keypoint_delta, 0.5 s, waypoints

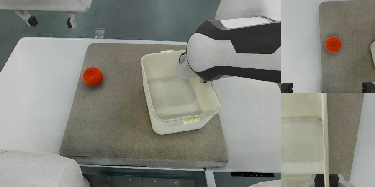R 200 424 329, 0 100 0, 99 0 16, 5. L -201 256 361, 1 100 -2, 100 -1 -6, 78. Camera 549, 1 84 55, 100 -1 0

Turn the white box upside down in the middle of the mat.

R472500535505500506496500495
